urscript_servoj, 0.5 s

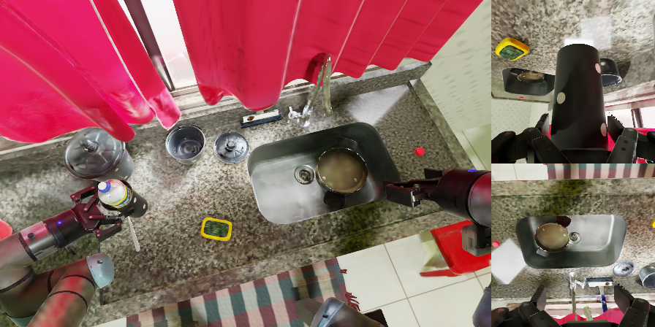R joints 45 -127 112 -96 -71 -40, 373 -368 408, 48 -1 -88, 1 100 0, 88. L joints 95 -72 124 -182 -148 46, 544 254 219, 41 -82 -41, 89 45 -1, 78. Camera 289 -16 919, 36 -9 -93, -25 -97 0
servoj([0.7812, -2.2224, 1.9500, -1.6835, -1.2367, -0.7063]) # right
rq_move(0) # right
servoj([1.6553, -1.2595, 2.1598, -3.1750, -2.5892, 0.7958]) # left
rq_move(28) # left

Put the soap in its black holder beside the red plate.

servoj([1.7038, -1.3335, 2.1712, -3.1619, -2.5610, 0.7368]) # left
rq_move(143) # left
